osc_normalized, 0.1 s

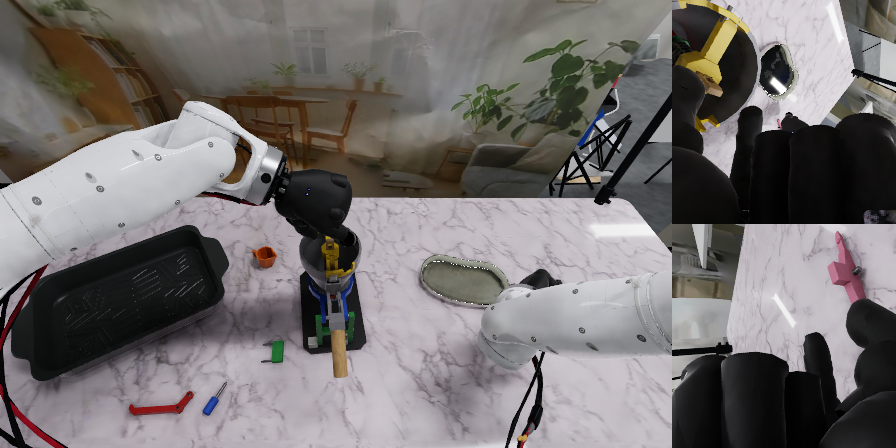R 445 -441 60, -27 -62 -74, -92 38 2, 26, tips -17 -130 186, -2 -168 194, -24 -135 99, -2 -129 88, 10 -129 84. L 498 -2 256, 17 -5 -98, -1 -100 4, 36, tips -20 132 200, -6 174 192, -23 135 90, -9 132 79, 7 126 76. Camera 96 -11 705, 68 0 -73, 0 -100 1

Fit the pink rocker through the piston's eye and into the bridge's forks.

[0.004, -0.014, -0.008, -0.008, -0.009, -0.020, 0.51, 0.000, 0.000, 0.000, 0.000, 0.000, 0.000, 0.000, 0.000, 0.000, 0.000, 0.000, 0.000, 0.000, 0.000, 0.000, 0.000, 0.000, 0.000, 0.000, 0.000, 0.000, 0.13, 0.000, 0.000, 0.000, 0.000, 0.000, 0.000, 0.000, 0.000, 0.000, 0.000, 0.000, 0.000, 0.000, 0.000, 0.000]
